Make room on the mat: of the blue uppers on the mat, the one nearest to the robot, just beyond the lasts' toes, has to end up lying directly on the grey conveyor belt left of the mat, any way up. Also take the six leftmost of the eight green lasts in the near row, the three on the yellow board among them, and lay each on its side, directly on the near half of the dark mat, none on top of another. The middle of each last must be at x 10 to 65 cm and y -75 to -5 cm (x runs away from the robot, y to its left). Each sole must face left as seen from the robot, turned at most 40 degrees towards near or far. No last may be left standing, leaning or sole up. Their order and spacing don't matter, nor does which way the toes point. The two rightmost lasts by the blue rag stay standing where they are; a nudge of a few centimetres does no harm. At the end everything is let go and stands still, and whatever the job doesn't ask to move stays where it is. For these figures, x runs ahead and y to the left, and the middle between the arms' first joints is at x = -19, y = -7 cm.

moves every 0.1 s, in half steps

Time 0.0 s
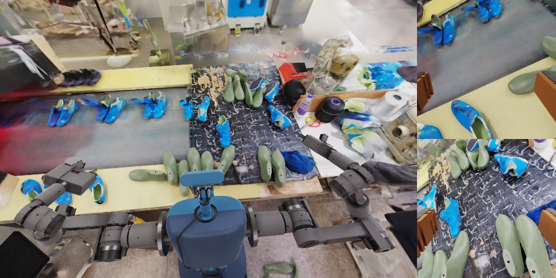C558 R611683364491560580585546475068 L365684334498563578591533476068

R500500502
R498500506500504504500
R495498512497506508500
R494498520497508510500
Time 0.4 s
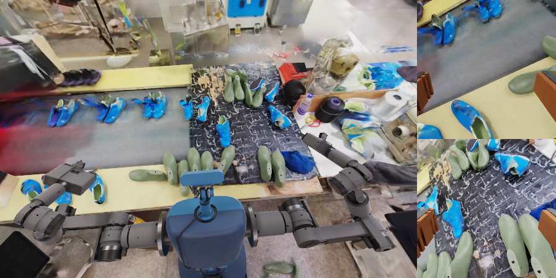C558 R610683366490560579582549472068 L365684334498563578591533476068

R492498527497512514500
R489498535497514518500
R489498541496516522500
R486502547494518524500
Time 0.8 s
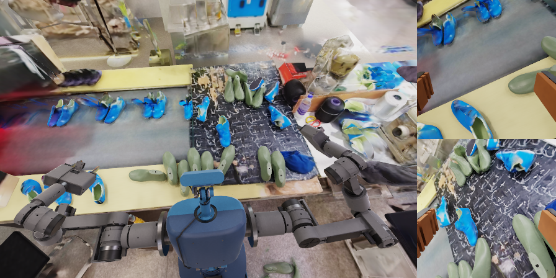C558 R608682374490561578569561461068 L365684334498563578591533476068

R481504555494520526500
R479506560494522528500
R477512564492522527500
R472518570492524529500
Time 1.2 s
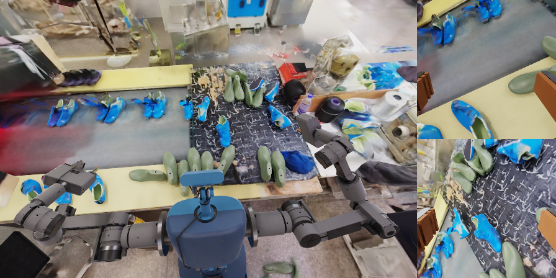C558 R603684389489563577546572447068 L365684334498563578591533476068

R470524574491526531500
R467530578491526533500
R463536579491528533500
R461544581489528533500
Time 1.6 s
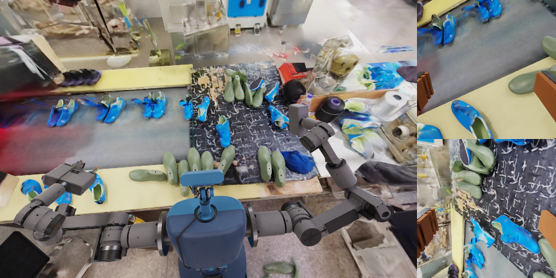C558 R596691406488565575512576436068 L365684334498563578591533476068

R457554581489528533500
R453562578491528535500
R452568576491528535500
R452574572489528533500
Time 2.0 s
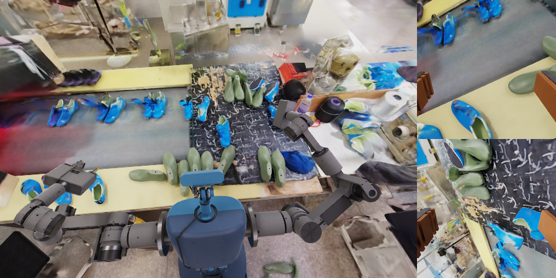C558 R587704424487567573475569432068 L365684334498563578591533476068

R448582568487526533500
R445588562487526533500
R445592556489528531500
R444594550489526531500
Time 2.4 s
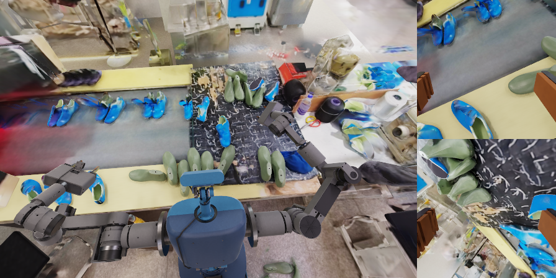C558 R576724438484570570444552436068 L365684334498563578591533476068

R442596541487524531500
R445598534488524529500
R446596528488522527500
R446594522488520525500
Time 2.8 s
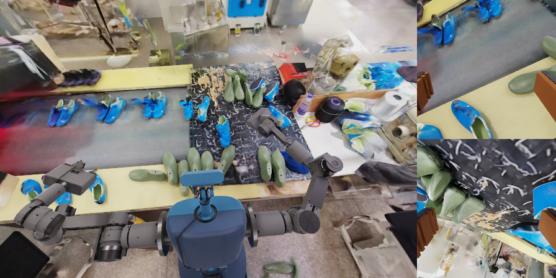C558 R564745445481572567422530445068 L365684334498563578591533476068

R449590514490520523500
R451584508490518523500
R455578504490514521500
R460570501491514517500
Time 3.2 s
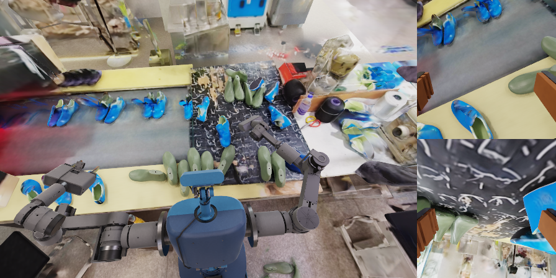C558 R555763448477573564411512455068 L365684334498563578591533476068

R464560497491512515500
R468550495493510513500
R476540496495508510500
R482528497496504506500
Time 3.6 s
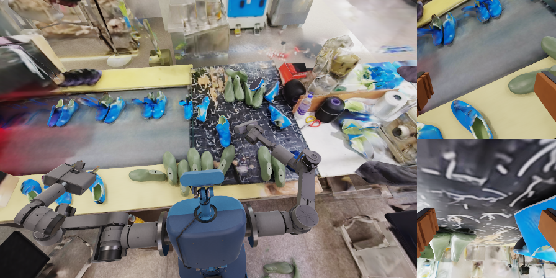C558 R550773447476574562408502462068 L365684334498563578591533476068

R488514497
R494502498
hold
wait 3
R496508506500502502500
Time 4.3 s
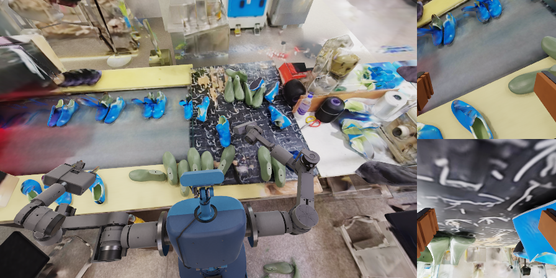C558 R549774448475574562407500463068 L365684334498563578591533476068

R495516514
R493518515
R491520515
R489518513
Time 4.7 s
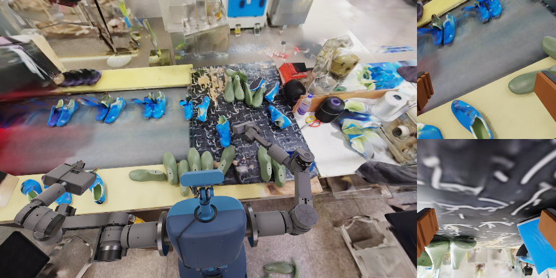C558 R547778451475574562407500463068 L365684334498563578591533476068

R489518511500502500500
R481514506
R476510502
R474506498
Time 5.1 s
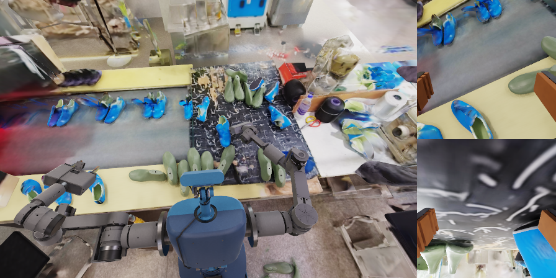C558 R544781452476574562407500464068 L365684334498563578591533476068

R474502494
R473500492
R473500492
R475500492
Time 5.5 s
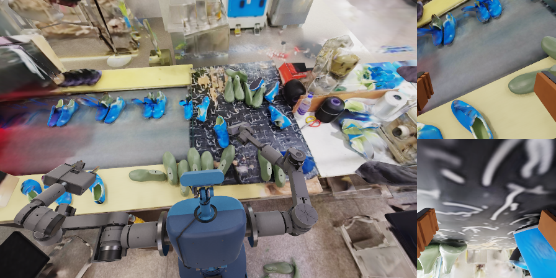C558 R538781451476574563407500464068 L365684334498563578591533476068

R475500490
R475500490
R475498492
R475498492
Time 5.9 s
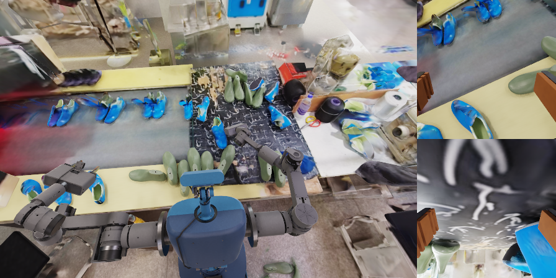C558 R533781449476574563407500464068 L365684334498563578591533476068

R475500492
R475500492
R473500492
R473500490
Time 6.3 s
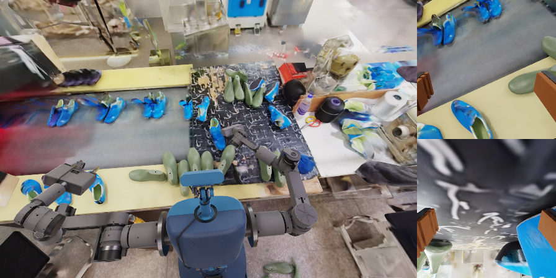C558 R527781447476574563407500464068 L365684334498563578591533476068

R475500490
R475500492
R475498492
R473498492
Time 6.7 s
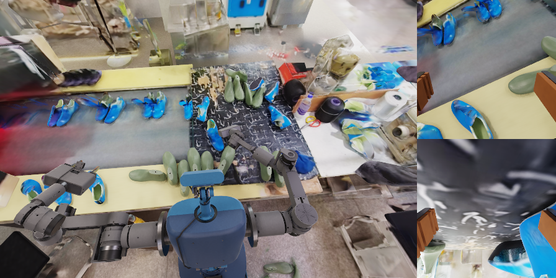C558 R522781446475574563407500464068 L365684334498563578591533476068

R475500492
R473500490
R475500492
R475500492
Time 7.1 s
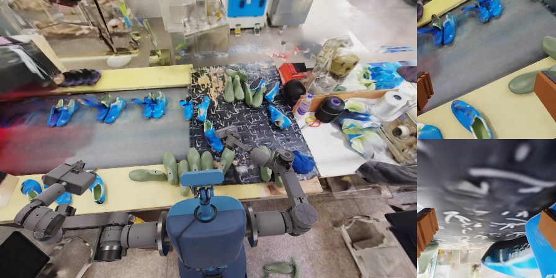C558 R517781444475574563407500464068 L365684334498563578591533476068

R475500490
R473500490
R473500492
R475498492
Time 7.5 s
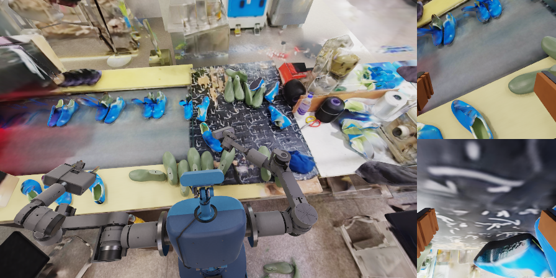C558 R511781442475574563407500464068 L365684334498563578591533476068

R475498490
R473500492
R473500492
R473500490
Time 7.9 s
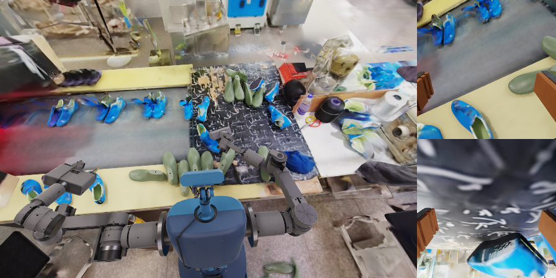C558 R506781441476574563407500464068 L365684334498563578591533476068

R475500490
R501488488
R529476486
R526458496
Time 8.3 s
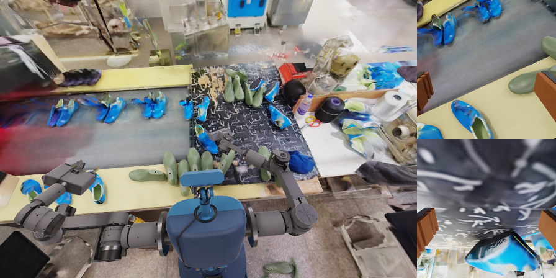C558 R507778438475574562407499464068 L365684334498563578591533476068

R510446503
R508430473488510499500
R513418441476522500500
R505450464486514499500
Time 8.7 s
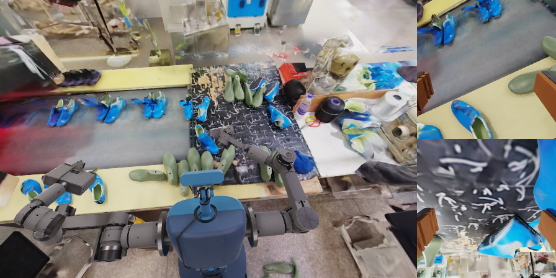C558 R509764432481580557404497473068 L365684334498563578591533476068

R499486492
hold
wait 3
R503502492496504502500
R507506464481518506500
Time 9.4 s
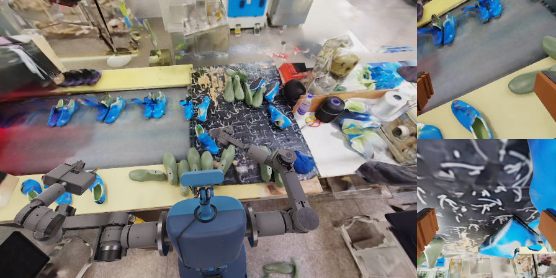C558 R510763429483583554403494477068 L365684334498563578591533476068

R514508427465532509500
R517506393453542506500
R517496367446546504500
R515484347444546499500
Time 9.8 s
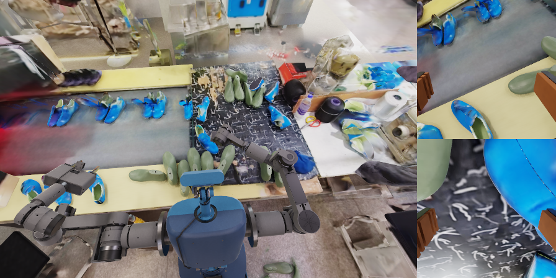C558 R514764403492597524402489514068 L365684334498563578591533476068

R517472345446542494500
R516464361453532490500
R513464389465524489500
R509474435481514492500
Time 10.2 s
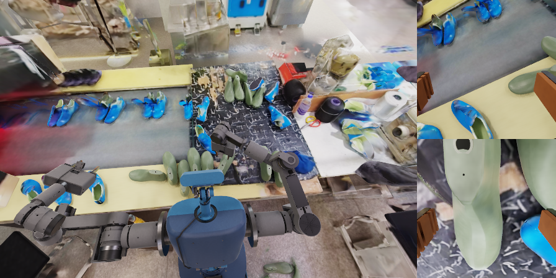C558 R517757377501600493408503539068 L365684334498563578591533476068

R504490478492502497500
hold
hold
hold
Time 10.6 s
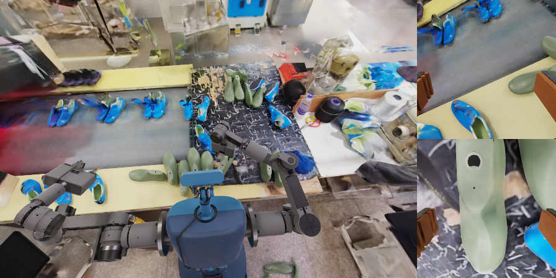C558 R517756375502600491408505539068 L365684334498563578591533476068

hold
L500498504500498500500
L497494516500492498500
L493490534499486494500
L494486552499480492500
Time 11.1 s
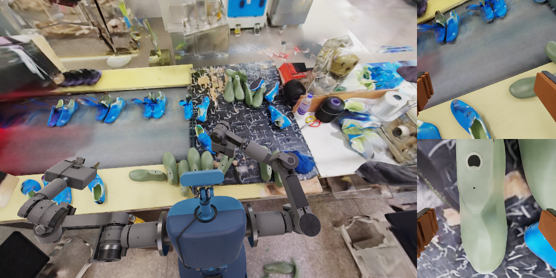C558 R517756375502600491408505539068 L364683340494563577594530484068

L494484570501474492500
L497484588501472492500
L505490605501470492500
L516498622505470492500
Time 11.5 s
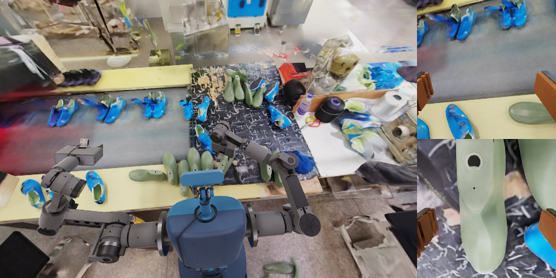C558 R517756375502600491408505539068 L364680360481563575597522507068

L527510637506472495500
L544526646508476495500
L566546652510482495500
L588568654513486493500
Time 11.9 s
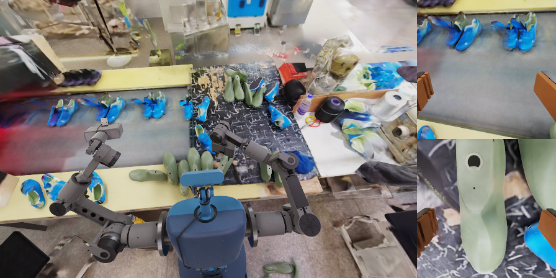C558 R517756375502600491408505539068 L375687393471558576596514526068

L612590650513492493500
L633612635511500491500
L653630617511504487500
L669642594509508483500
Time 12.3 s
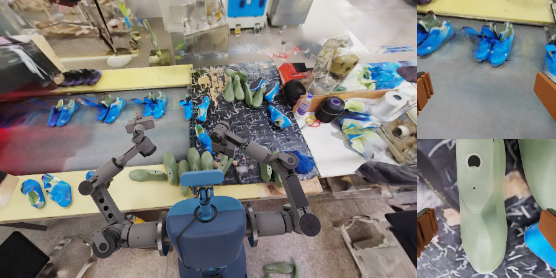C558 R517756375502600491408505539068 L404711421475553581596502528068

L681650567508514481500
L686648537506516478500
L684640511502516476500
L675628492500516474500
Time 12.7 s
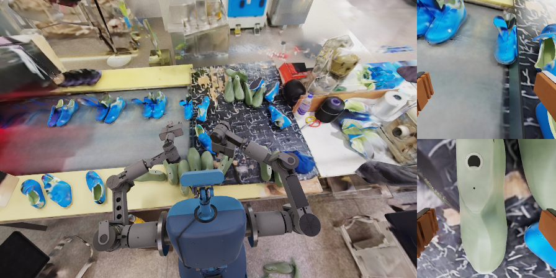C558 R517756375502600491408505539068 L443742428494553585597483518068

L660612477498516476500
L639592467498514478500
L613570465497510482500
L583548471497508488500
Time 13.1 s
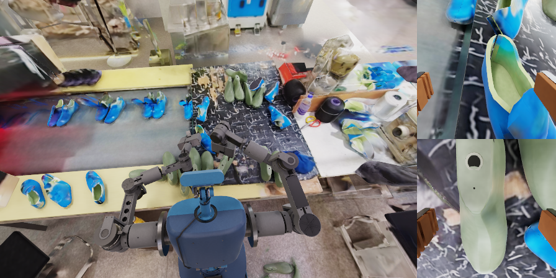C558 R517756375502600491408505539068 L471760422510554584594468510068

L548526482499506492500
L517510491
hold
hold
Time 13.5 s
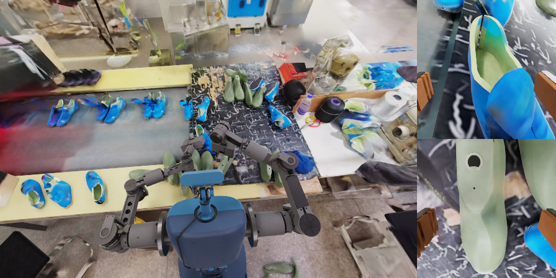C558 R517756375502600491408505539068 L475762421512554583593465508068

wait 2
R506508499500500500489 L507506507
R512516497502500500489 L515510513
R512518499 L517512517498500502500
R512520501 L515514517
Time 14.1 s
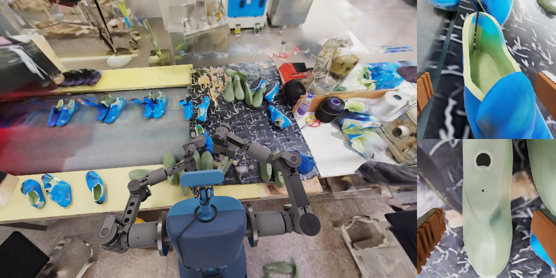C558 R519759374502600492408505539058 L477764424512554583594466509068

R508522501 L511514517
R504522502 L504514520
R502524502 L504514522
R502524502 L504516520
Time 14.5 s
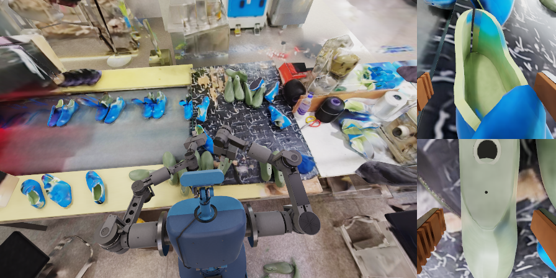C558 R520764375502600492408505539058 L478768429512554583594466509068

R502524502 L504516520
R502524502 L506514521
R504522502 L506514521
R504522502 L504514520
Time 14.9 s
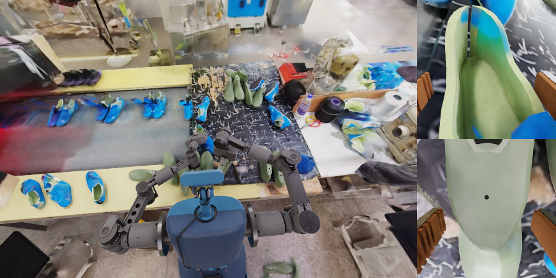C558 R521769375502600492408505539058 L479771434512554583594466509068

R502514502500498500460 L503508512500500500460
R500504500500498500460 L502502502500500500460
R500500500500500500460 L500500500500500500460
R500500500500500500460 L500500500500500500460
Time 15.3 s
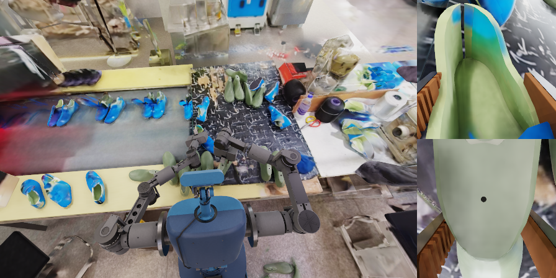C558 R520770375502600492408505538041 L480771434512554583594466508052

R500500500500500500460 L500500500500500500460
R500476500 L500476500
R500450500 L500450500
R523442508499490512490 L459442505500484500490
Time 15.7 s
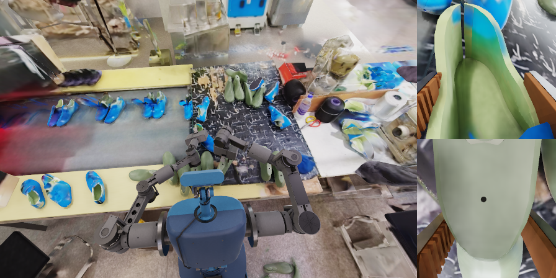C558 R521764375500600491407503536041 L478765434510555583593466511052

R545442514496478524490 L417442509500468500490
R555440519496478526490 L407442512502476502490
R555440519498478528490 L409442513502490500490
R555442519498478528490 L405442512
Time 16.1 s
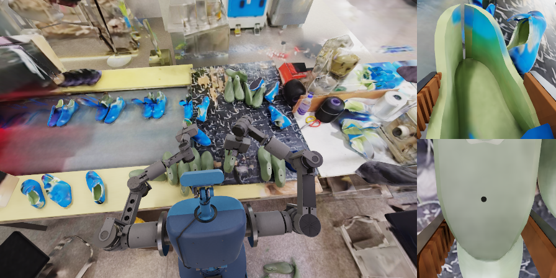C558 R532751378483598487403485517041 L459752437499554584591466523052

R555442517496480528490 L405442512
R553440516496480528490 L405442512
R553440516496478528490 L405442512
R529468508499488516490 L445466508
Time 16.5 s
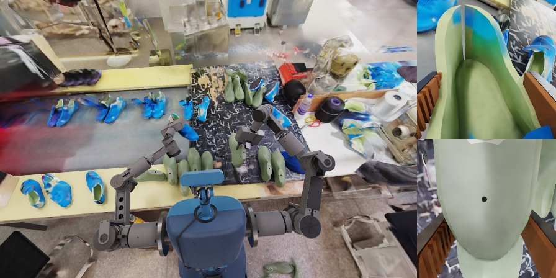C558 R543740381467592480406466503041 L440741439498554584591466524052

R506494502 L486492503
hold
hold
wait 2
L483518509
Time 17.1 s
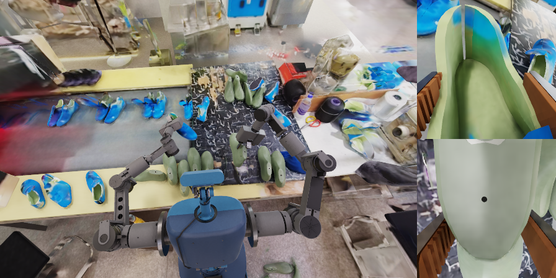C558 R543739381466592480406466502041 L439741439498554584591466524052

L440570525500498498490
L393628531
L370664519
L380660498500500502490
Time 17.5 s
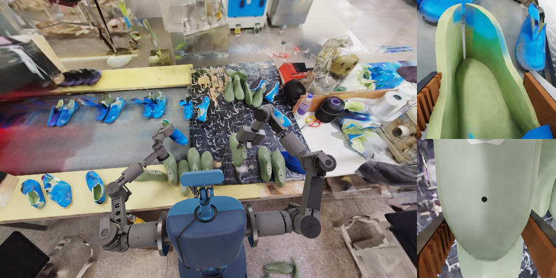C558 R543739381466592480406466502041 L417769444498554584590465524052

L421608487
L469544491
L494508498
hold
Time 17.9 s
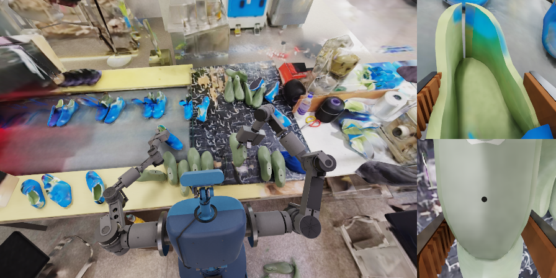C558 R543739381466592480406466502041 L410778443498554584591466525052

hold
hold
R500502498498498500490
R500508494496494502490
R501518490494488505490
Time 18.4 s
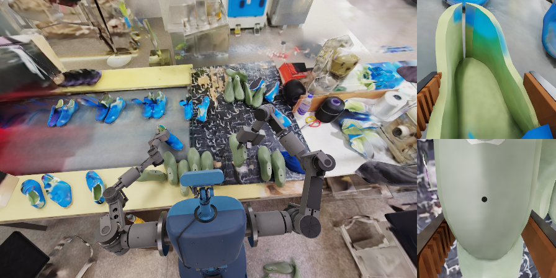C558 R544741381465591477407464500041 L410778443498554584591466525052

R501526486491480511490
R502530480491476515490
R502534476488474519490
R502538474486470523490
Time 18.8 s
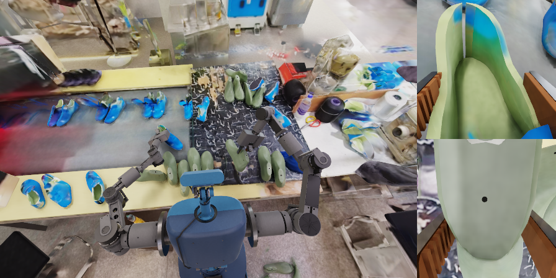C558 R544747377459584464414452485041 L410778443498554584591466525052

R502540472488470525490
R502540470490470529490
R502538470489472533490
R502536470489474535490
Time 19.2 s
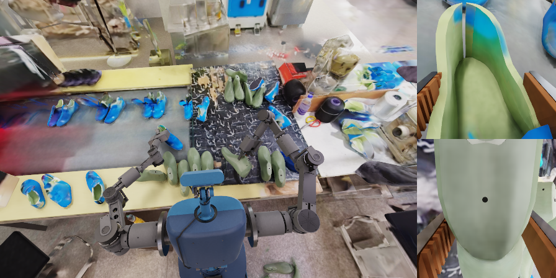C558 R545756371451570448433432471041 L410778443498554584591466524052

R502534470493476536490
R502532472495478536490
R504528476495482534490
R504524478495486532490
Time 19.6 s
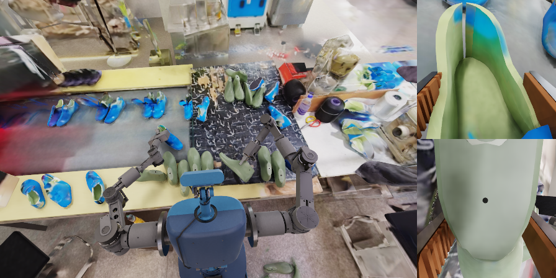C558 R545762365443554438459416464041 L410778443498554584591466524052

R504520480498488528490
R501516484500492522490
R501510490501494518490
R502506494499496510490
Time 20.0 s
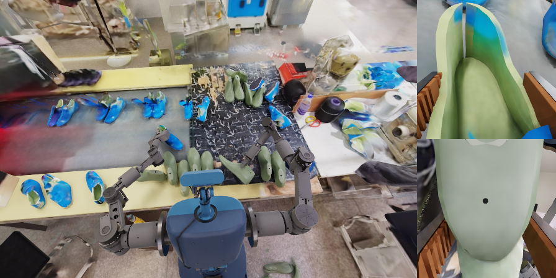C558 R546765363439545435474411462041 L410778443498554584591466524052

R500502496
hold
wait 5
R500512500 L500512500498502502490
R500522500 L502522500
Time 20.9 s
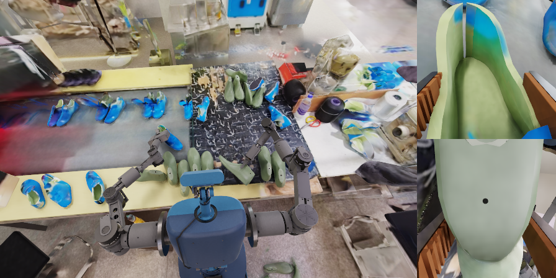C558 R546767362439545434475411462041 L410780443498554584591466524052

R500526500 L502524500
R500526500 L500526500
R500514498500502502527 L500516500500500500517
R500502498500500502527 L500504498500500500517
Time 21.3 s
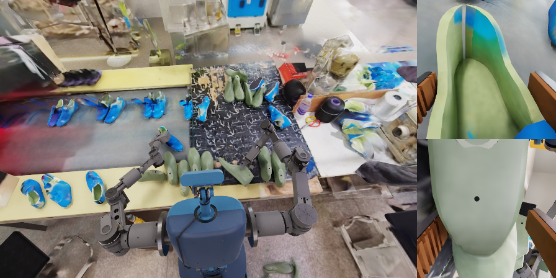C558 R546770362439544434476410462059 L410784443498554584591466524065

R502500502500500500517 L500500498500500500509
hold
hold
hold
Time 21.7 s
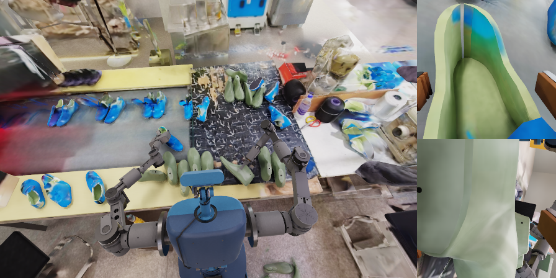C558 R546771362439544434476410462067 L410784443498554584591466524070

R502508502509500491500 L501494492
R504516504517500483500 L501488482
R507516507520502482500 L500486480
R507514507520502482500 L498486480
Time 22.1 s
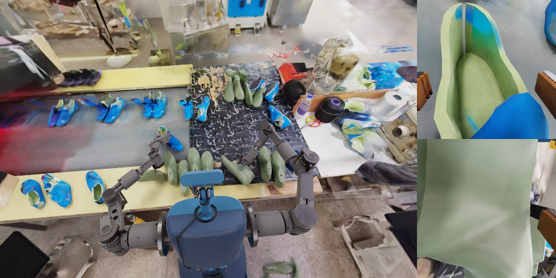C558 R546774363445558440466419452067 L411782439498555584591466524070

R515508513511500491500 L498486478
R518502520 L500486478
R516500519 L500486480
R516500519 L498486480
